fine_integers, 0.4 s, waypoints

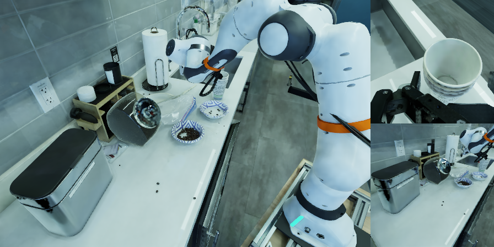R 637 -271 159, -11 -80 -58, -99 14 0, 88. Camera 52 538 650, 54 -54 -64, -71 -71 0
63663,-27052,15910,15183,-17437,7780,8800

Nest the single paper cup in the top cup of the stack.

64282,-21065,21076,15187,-17489,7747,8800
